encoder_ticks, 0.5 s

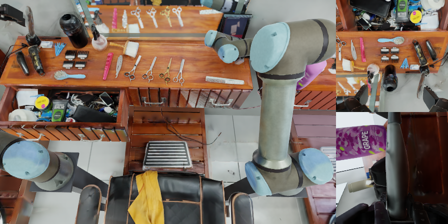R joints 102 -49 98 -117 -158 37, 598 -465 70, 4 -94 -35, 20 35 -91, 35. L joints 72 -126 112 -104 -82 -15, 382 521 423, 48 -1 -88, 1 100 0, 88. Camera -162 24 925, 44 -1 -90, 2 -100 2
3205,1490,3166,715,246,2472,35,2862,618,3324,860,1111,1876,88

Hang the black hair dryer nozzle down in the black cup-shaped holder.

3203,1503,3166,701,244,2468,0,2862,618,3324,860,1111,1876,88
